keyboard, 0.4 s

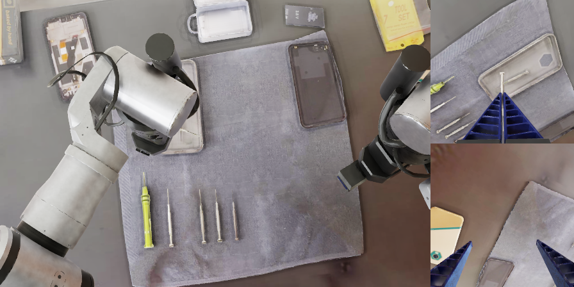R 253 1012 222, 1 99 -13, -85 -6 -53, 103. L -74 1051 306, 2 99 15, 40 -15 91, 5. Camera 1117, 0 97 25, 100 0 0

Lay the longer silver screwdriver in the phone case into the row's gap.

L> d6 s46 k12 q38 l2 x5
